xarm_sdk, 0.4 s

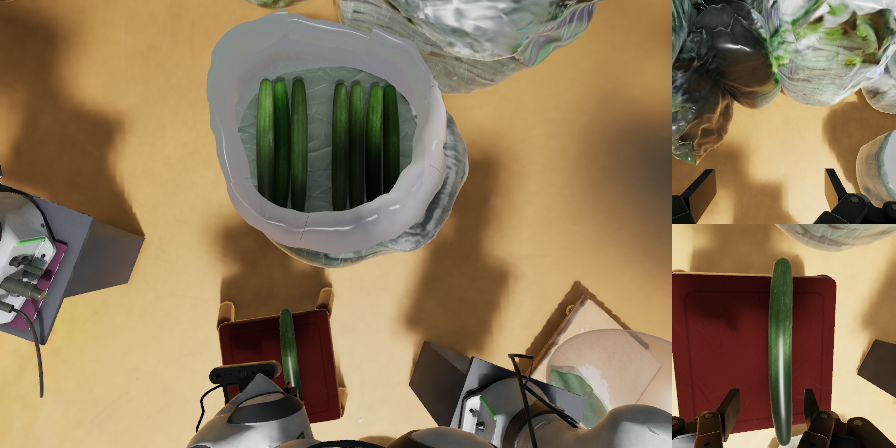R -136 -61 381, 10 -20 -98, 45 -86 22, 57. L 350 536 888, 46 2 -89, 2 -100 -2, 88. Camera 169 -14 1431, 5 -4 -100, 35 -94 6
right.set_servo_cartesian([-136.3, -60.6, 380.9, 167.3, 0.2, 27.7])
right.set_gripper_position(553)
left.set_servo_cartesian([349.8, 536.0, 887.7, -178.8, -27.3, 0.3])
left.set_gripper_position(850)

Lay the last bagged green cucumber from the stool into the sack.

right.set_servo_cartesian([-128.2, -74.5, 309.2, 167.2, 0.2, 27.6])
